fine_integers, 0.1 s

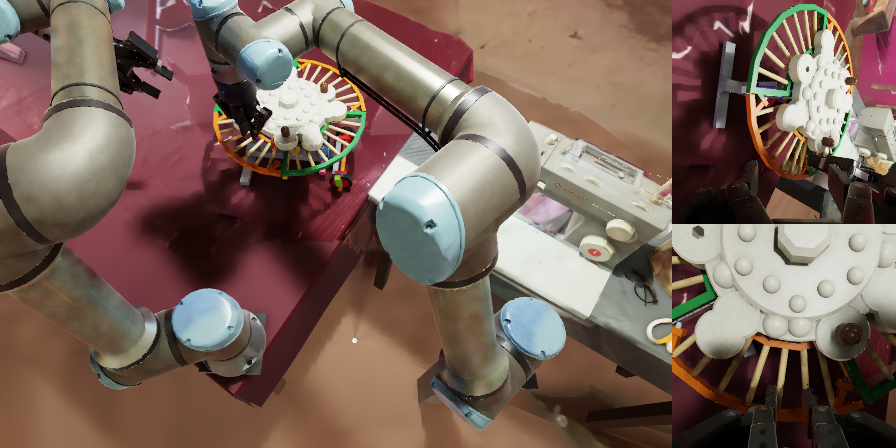R 410 264 264, 0 0 -100, -45 -89 0, 23. L 460 439 351, 0 -71 -71, 7 -71 70, 60. Camera -198 44 975, 47 3 -88, 3 -100 -1
41006,26367,26375,-30551,7310,69,2331,45984,43916,35118,23564,831,-321,6019

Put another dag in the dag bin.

41522,24762,27028,-30738,6026,110,2321,45982,43917,35127,23563,833,-322,6076
